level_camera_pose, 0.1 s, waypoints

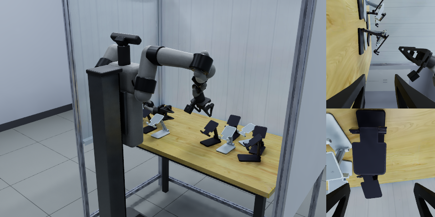R 231 634 1672, 33 91 25, -59 -1 81, 83. L 58 733 1882, 82 -1 -57, -1 -100 0, 38. Camera 821, 0 34 94, 100 0 0
R558659668533591525441499581083 L514683720582499443499400500038

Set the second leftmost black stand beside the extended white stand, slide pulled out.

R561658665535590525442500582085 L514683720582500443500400500038
